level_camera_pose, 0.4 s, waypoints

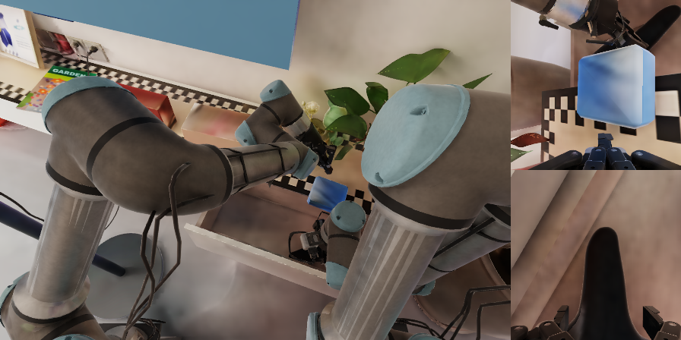R 222 886 227, 0 100 0, -18 0 98, 80. L 237 706 433, 60 72 -34, -67 69 26, 0. Camera 1018, 1 85 52, 100 -1 0
R556721307500600500482500598080 L559676358560572466433569526000

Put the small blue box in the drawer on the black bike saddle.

L552660359566572478438569539000
